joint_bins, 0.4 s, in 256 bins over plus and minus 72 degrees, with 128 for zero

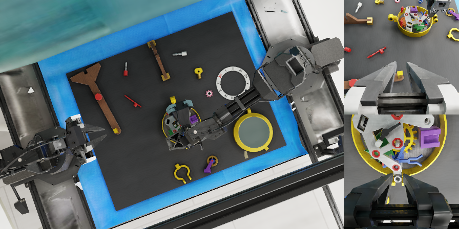R joints 14 27 -3 -1 64 105, -110 -8 74, 1 4 -100, -1 -100 -4, 12. L joints 1 -66 69 -3 32 3, 2 248 202, 0 -82 -58, -100 -1 1, 15. Camera -108 43 1361, 7 -2 -100, -35 -94 0

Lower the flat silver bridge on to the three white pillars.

128 129 128 128 127 127 0 128 128 128 128 128 128 73
